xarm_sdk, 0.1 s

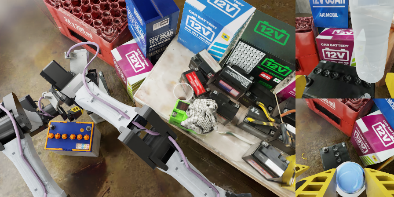R 461 188 120, 69 -5 -72, 0 -100 7, 30. L 439 274 -32, 57 -81 -12, -81 -58 1, 94. Camera 69 0 892, 35 -2 -94, -6 -100 0
right.set_servo_cartesian([461.4, 188.4, 119.6, 174.7, -43.4, 3.7])
right.set_gripper_position(272)
left.set_servo_cartesian([439.2, 273.8, -32.1, 175.2, -82.8, -49.8])
left.set_gripper_position(850)

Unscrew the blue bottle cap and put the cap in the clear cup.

right.set_servo_cartesian([476.2, 195.5, 146.0, 178.7, -48.7, -1.0])
right.set_gripper_position(175)
left.set_servo_cartesian([437.3, 271.4, -32.5, 171.3, -83.5, -46.7])
